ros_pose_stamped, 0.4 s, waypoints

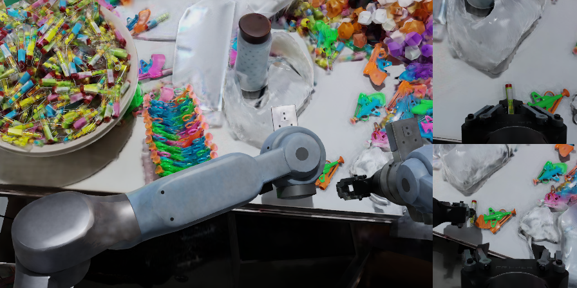R 568 -191 79, 34 16 -92, 30 -95 -6, 72. L 620 -76 12, 36 -8 -93, 14 -98 14, 10. Camera 112 24 1093, 46 4 -89, 9 -100 0
right_pose: {position: {x: 0.5685, y: -0.1912, z: 0.0789}, orientation: {x: -0.970, y: -0.144, z: -0.185, w: 0.057}}
right_gripper: {position: 0.0718}
left_pose: {position: {x: 0.6197, y: -0.0764, z: 0.0120}, orientation: {x: 0.978, y: 0.082, z: 0.180, w: 0.058}}
left_gripper: {position: 0.0101}

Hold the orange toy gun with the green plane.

right_pose: {position: {x: 0.5687, y: -0.1918, z: 0.0793}, orientation: {x: -0.970, y: -0.145, z: -0.185, w: 0.055}}
right_gripper: {position: 0.0717}
left_pose: {position: {x: 0.6086, y: -0.0736, z: 0.0360}, orientation: {x: 0.976, y: 0.078, z: 0.189, w: 0.074}}
left_gripper: {position: 0.0000}
